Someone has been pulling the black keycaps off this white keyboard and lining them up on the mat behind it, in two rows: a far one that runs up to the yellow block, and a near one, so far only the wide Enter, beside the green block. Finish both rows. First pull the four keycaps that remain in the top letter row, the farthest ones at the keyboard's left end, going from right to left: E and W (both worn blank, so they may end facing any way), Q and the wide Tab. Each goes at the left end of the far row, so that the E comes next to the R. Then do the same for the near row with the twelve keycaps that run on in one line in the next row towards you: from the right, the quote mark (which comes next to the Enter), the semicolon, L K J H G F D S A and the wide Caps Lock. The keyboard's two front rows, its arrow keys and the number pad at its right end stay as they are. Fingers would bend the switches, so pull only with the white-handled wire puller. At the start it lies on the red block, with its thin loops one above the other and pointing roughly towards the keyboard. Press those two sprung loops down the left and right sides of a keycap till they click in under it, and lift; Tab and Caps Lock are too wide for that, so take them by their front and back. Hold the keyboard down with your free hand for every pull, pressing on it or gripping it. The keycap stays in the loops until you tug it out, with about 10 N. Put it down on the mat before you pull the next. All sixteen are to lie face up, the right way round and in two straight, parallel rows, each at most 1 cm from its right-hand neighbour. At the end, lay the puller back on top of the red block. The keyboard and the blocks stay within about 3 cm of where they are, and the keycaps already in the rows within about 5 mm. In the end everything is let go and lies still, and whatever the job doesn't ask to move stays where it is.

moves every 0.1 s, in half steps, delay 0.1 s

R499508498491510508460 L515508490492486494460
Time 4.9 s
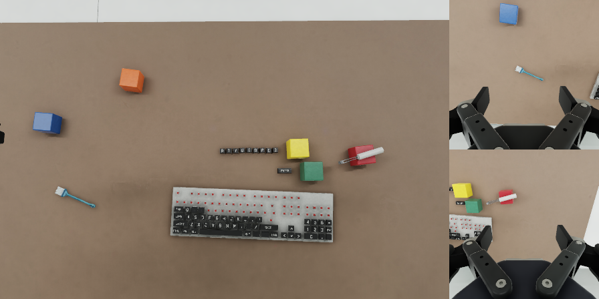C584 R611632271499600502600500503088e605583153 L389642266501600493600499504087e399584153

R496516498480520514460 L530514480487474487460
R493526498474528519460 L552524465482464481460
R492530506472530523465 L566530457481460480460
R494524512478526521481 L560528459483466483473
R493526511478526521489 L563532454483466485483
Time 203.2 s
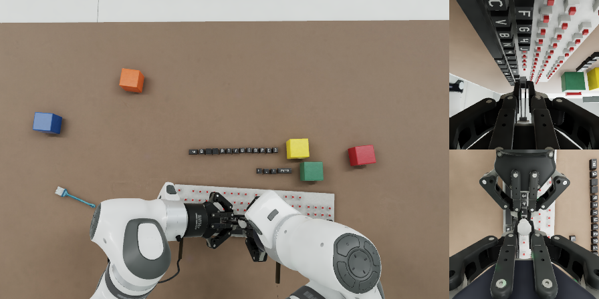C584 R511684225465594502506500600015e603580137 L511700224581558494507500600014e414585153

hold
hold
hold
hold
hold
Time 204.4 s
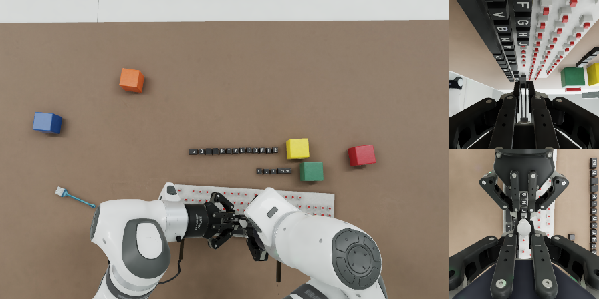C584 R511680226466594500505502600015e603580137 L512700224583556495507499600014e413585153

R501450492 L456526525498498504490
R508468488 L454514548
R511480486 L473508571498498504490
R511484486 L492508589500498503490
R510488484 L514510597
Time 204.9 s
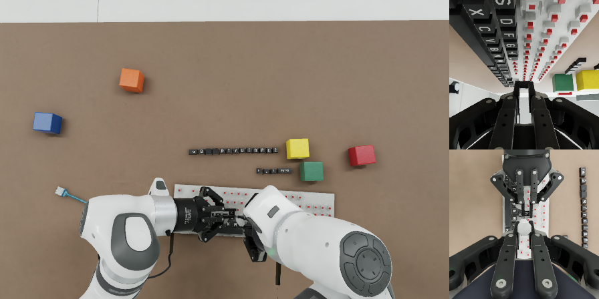C584 R510675227465593502507500600015e604580136 L505700231582557498504497600014e413586155

R503504485 L535524600494498502490
R497522487 L546540604493498504490
R489534493 L549550605493496504490
R483550501 L553560596493496504490
R477556506 L554564582494496505490
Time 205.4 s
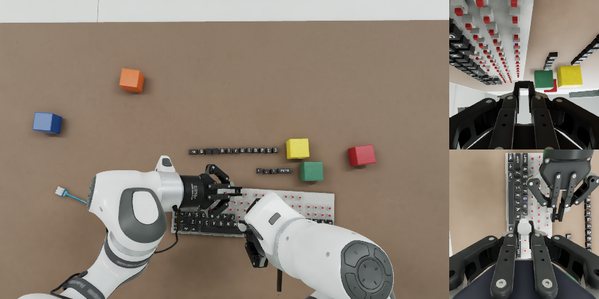C584 R510677224465594502507500600015e604580134 L511701245583555499503497600014e415590165

R472560510 L550564568494496505490
R470558511 L545558556495496507490
R470546511 L535546543495496507490
R470542511 L528542537495496507490
R472536510 L521540529495496507490
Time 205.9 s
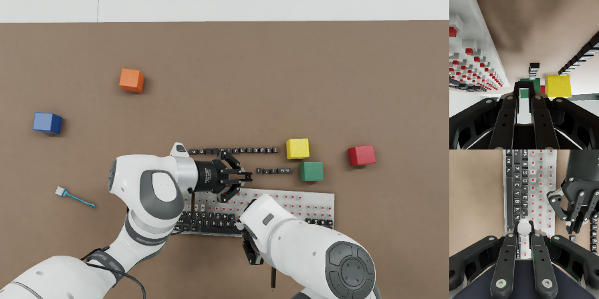C584 R509684224467594503507499600015e602580137 L517708251584555500502498600014e418596175

R474534509 L519542526495496507490
R475534507 L517542525495496507490
R475534507 L517542525497496505490
R477528506 L516536523497496505490
R477524506 L513530523495496504490
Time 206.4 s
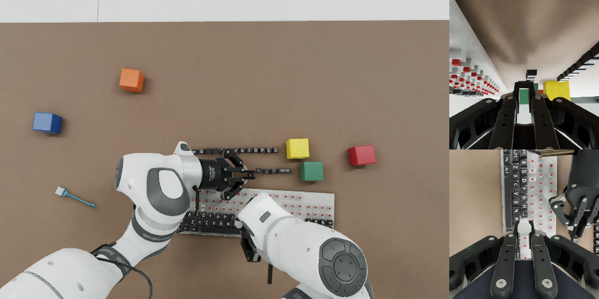C584 R509687224467594503508500600015e600580138 L519711252583556500501498600014e419598178

R477518506 L512526521497496503490
R477516506 L511524522497496503490
R477516506 L509528521498496504490
R477516506 L509534521498496504490
R481516505 L511532517
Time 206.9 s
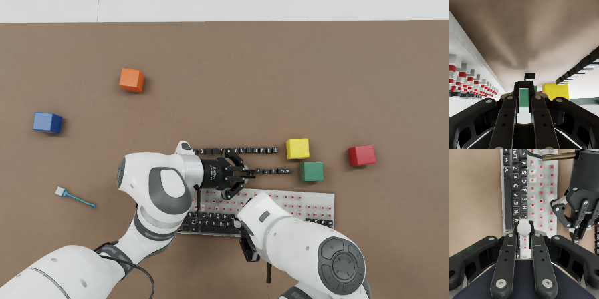C584 R508688224466594503508500600015e600581139 L519713253583556501500498600014e420599179

R487512506 L510526515
R492504506 L509520514
R495496507 L507516512
R498492507 L507514512
R500492503 L507514512
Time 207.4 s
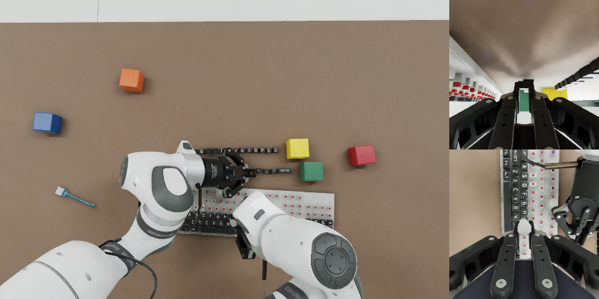C584 R506690225465594503507500600015e598581141 L520714254582557501500499600014e420600180

L506512511
R502500496 L504510507
R502500496 L501506504
R503500495
R502500496
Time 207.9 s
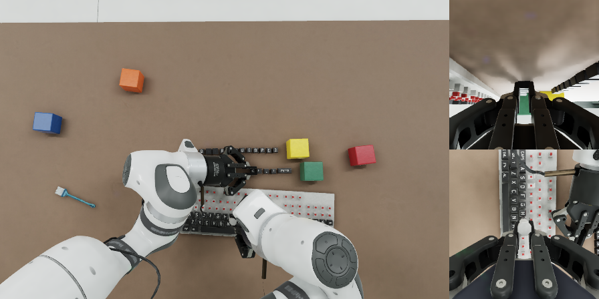C584 R506690225465593503507500600015e598581141 L521716255582557501499499600014e421602182

L497500497
L497500497
L497500497
L497500497
L497500497
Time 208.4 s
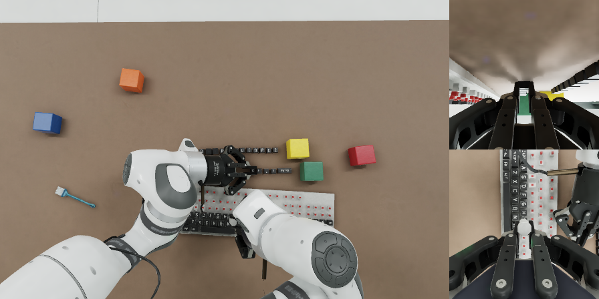C584 R506690225465594502507500600015e598581141 L521716255582557501499499600014e421602182

L497500497
L497500497
L497500497
L497498497500500500514
L497496497500500500514
L497494497500500500514
L497490497500500500506
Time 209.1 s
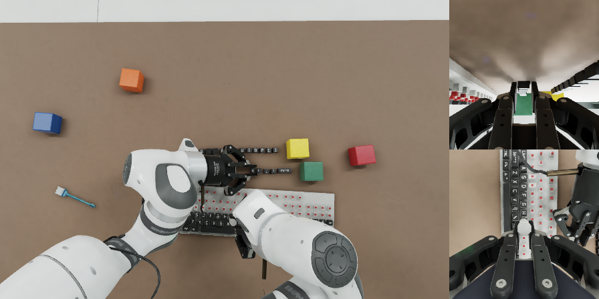C584 R506690225465594502507500600015e598581141 L521716255582557501499499600028e421602182

R502502499 L497480497
R502506499 L497468497
R502510499 L480446488500502500500
R502514499 L460426479
R503514500 L458434477
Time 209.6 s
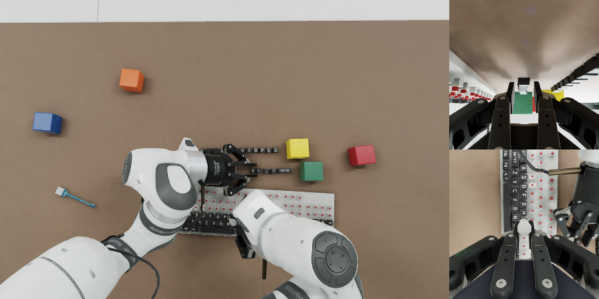C584 R506690225465594502507500600015e598581141 L520713256581558501499499600028e420600180

R503514500 L439442457499504498500
R503512500 L424452441497506497500
R503512500 L412458430497506497500
R503512500 L424464441
R501512502 L424468435500506497500
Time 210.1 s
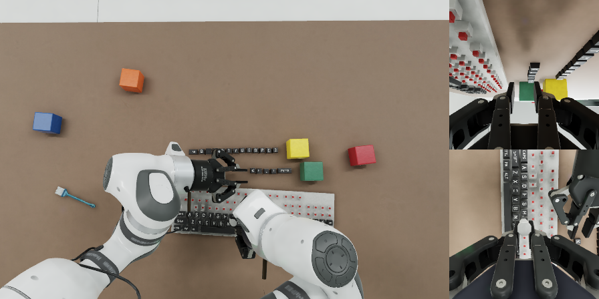C584 R506690225465594502507501600015e598581141 L512707250581558499500501600028e416594173

R500508503 L426472429503506497500
R498506504 L421474420505508496500
R498502504 L436476434505506496500
L443478433506506495500
L453482435505506493500
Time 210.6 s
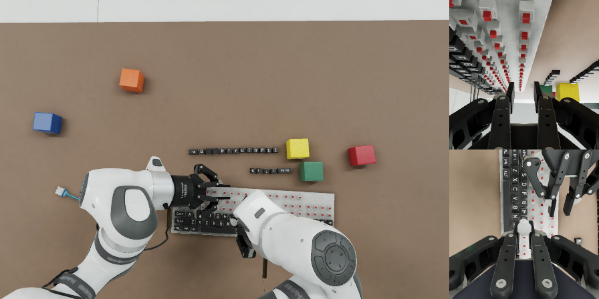C584 R506692225465594502507500600015e597581141 L500706239580560496503502600028e412588163

L458486436506506492500
L462486444505504491500
L468482454507502489500
L476478468507500489500
R499502498 L485478476507500489500
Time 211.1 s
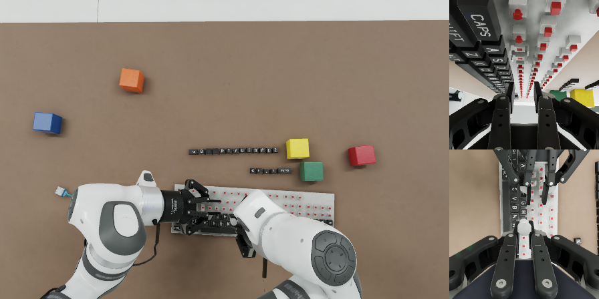C584 R506692225465594502507500600015e597581141 L495708230579561494506503600028e411586157

L492480478507500489500
R499504498 L496482480507502489500
R499506498 L499486480507502489500
R500508500 L502486480507502489500
R500510500 L504488479507502489500
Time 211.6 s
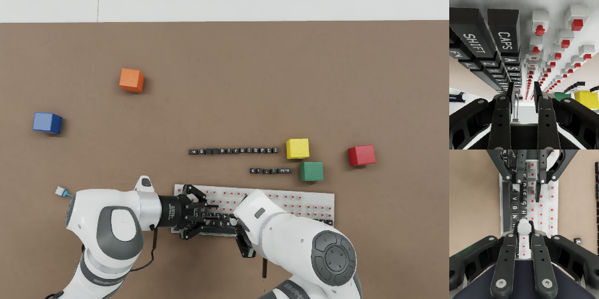C584 R506692225465594502507500600015e597581142 L494710227579560493507503600028e411586156

R500508500 L505486481507500489500
R499506498 L506482485505500491500
R499504498 L504482489506500492500
L504482489506500492500
L502482490506500492500
